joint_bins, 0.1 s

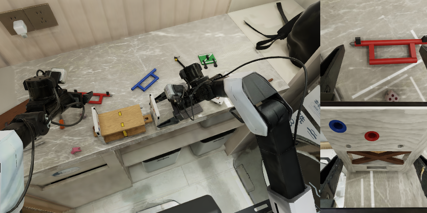R joints 12 134 -87 11 63 -59, 423 -91 39, 2 92 -38, 100 -2 0, 90. L joints -15 133 -99 -3 -10 6, 578 156 69, 72 -37 -59, -43 -90 4, 100. Camera 81 10 675, 49 -16 -85, -31 -95 0

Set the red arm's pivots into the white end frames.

128 128 128 128 128 128 123 126 128 129 126 132 128 252
